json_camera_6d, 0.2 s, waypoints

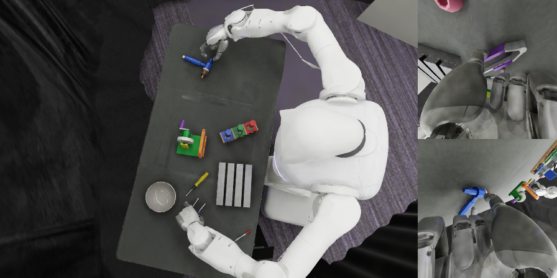R 7 -401 1459, -18 63 75, 90 41 -13, 35, tips -52 -67 199, -50 -111 197, -28 -72 101, -7 -73 95, 13 -82 86. L -72 334 1336, 0 20 98, -80 -59 12, 54, tips -53 60 198, -51 124 198, -26 75 101, -7 77 96, 12 80 85. Camera 1402, 0 -21 -98
{"right": {"position": [0.007, -0.401, 1.459], "rotation": [0.395, -0.654, 0.645, 0.901, 0.414, -0.131], "gripper": 0.035, "thumb": [-0.052, -0.067, 0.199], "index": [-0.050, -0.111, 0.197], "middle": [-0.028, -0.072, 0.101], "ring": [-0.007, -0.073, 0.095], "little": [0.013, -0.082, 0.086]}, "left": {"position": [-0.072, 0.334, 1.336], "rotation": [-0.604, 0.780, -0.164, -0.797, -0.592, 0.121], "gripper": 0.054, "thumb": [-0.053, 0.060, 0.198], "index": [-0.051, 0.124, 0.198], "middle": [-0.026, 0.075, 0.101], "ring": [-0.007, 0.077, 0.096], "little": [0.012, 0.080, 0.085]}}

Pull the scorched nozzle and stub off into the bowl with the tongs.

{"right": {"position": [0.008, -0.401, 1.459], "rotation": [0.395, -0.654, 0.645, 0.901, 0.414, -0.132], "gripper": 0.038, "thumb": [-0.052, -0.067, 0.199], "index": [-0.050, -0.110, 0.197], "middle": [-0.028, -0.072, 0.101], "ring": [-0.007, -0.073, 0.095], "little": [0.013, -0.082, 0.086]}, "left": {"position": [-0.072, 0.335, 1.342], "rotation": [-0.604, 0.780, -0.164, -0.797, -0.592, 0.122], "gripper": 0.056, "thumb": [-0.053, 0.060, 0.198], "index": [-0.051, 0.123, 0.198], "middle": [-0.026, 0.075, 0.101], "ring": [-0.007, 0.077, 0.096], "little": [0.012, 0.080, 0.085]}}
